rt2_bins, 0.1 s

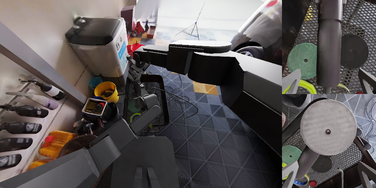R 660 42 174, 5 7 -100, 77 -63 -1, 99. L 489 11 103, 46 16 -87, 34 -94 0, 94. Base. Camera 218 25 656, 50 1 -87, 0 -100 -1

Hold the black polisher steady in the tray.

0 128 128 128 128 128 128 2 126 127 127 128 129 128 16 128 128 128
